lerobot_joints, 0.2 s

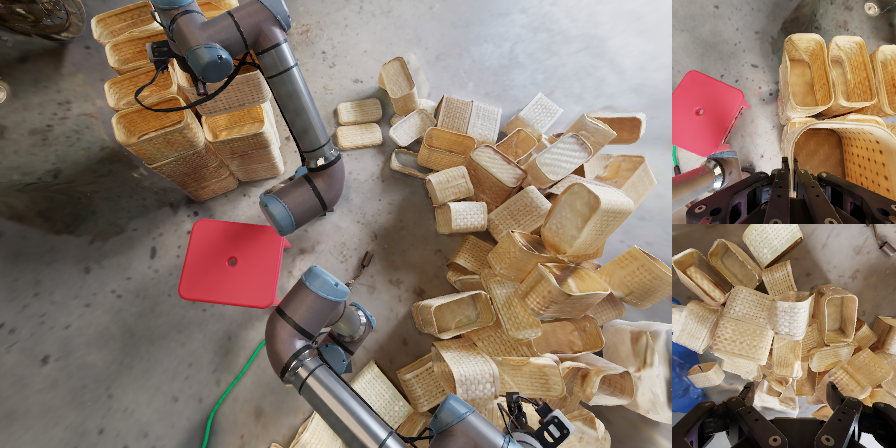R joints 45 -110 87 -89 -71 -41, 441 -463 703, 48 -2 -88, 0 100 -2, 87. L joints 206 -115 70 -53 -81 107, -256 459 772, -20 6 -98, -17 98 10, 5. Camera 44 -158 1531, 3 25 -97, 99 -11 0
{"right_j1.pos": 45.0, "right_j2.pos": -109.5, "right_j3.pos": 87.5, "right_j4.pos": -89.0, "right_j5.pos": -71.2, "right_j6.pos": -41.4, "right_grip.pos": 99, "left_j1.pos": 205.8, "left_j2.pos": -115.4, "left_j3.pos": 69.7, "left_j4.pos": -52.8, "left_j5.pos": -81.0, "left_j6.pos": 106.8, "left_grip.pos": 6}

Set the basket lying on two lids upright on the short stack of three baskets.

{"right_j1.pos": 45.0, "right_j2.pos": -109.5, "right_j3.pos": 87.5, "right_j4.pos": -89.0, "right_j5.pos": -71.2, "right_j6.pos": -41.4, "right_grip.pos": 99, "left_j1.pos": 205.7, "left_j2.pos": -121.9, "left_j3.pos": 90.0, "left_j4.pos": -66.7, "left_j5.pos": -81.0, "left_j6.pos": 106.8, "left_grip.pos": 0}
